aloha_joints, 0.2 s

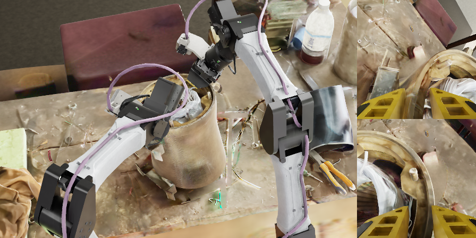R joints 14 116 125 -75 -25 -40, 430 -54 260, 26 50 -83, 86 -51 -3, 22. L joints -38 78 69 -43 -33 -83, 330 85 238, 75 11 -66, 58 -58 57, 26. Camera -599 120 1261, 66 -9 -74, -13 -99 0
[-0.663, 1.365, 1.204, -0.744, -0.580, -1.454, 0.27, 0.241, 2.019, 2.186, -1.309, -0.435, -0.693, 0.23]

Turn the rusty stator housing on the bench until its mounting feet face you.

[-0.671, 1.369, 1.241, -0.828, -0.506, -1.531, 0.00, 0.239, 2.074, 2.231, -1.298, -0.502, -0.758, 0.00]
